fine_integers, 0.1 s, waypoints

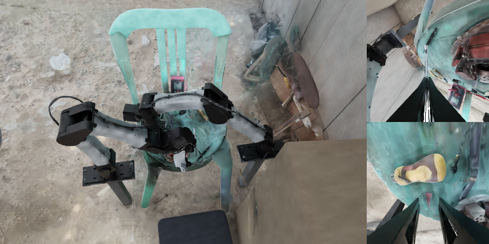R 128 125 22, 0 -1 -100, -26 -96 1, 39. L 42 -29 95, 34 -65 -68, 41 76 -51, 5. Camera -434 94 1055, 51 -9 -86, -16 -99 1
12776,12512,2163,31006,-4165,-27,3859,4219,-2878,9469,3933,24816,-8721,532

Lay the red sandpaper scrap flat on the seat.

12479,12555,623,31022,-4111,-166,3797,4152,-2871,9431,4046,24817,-8691,0
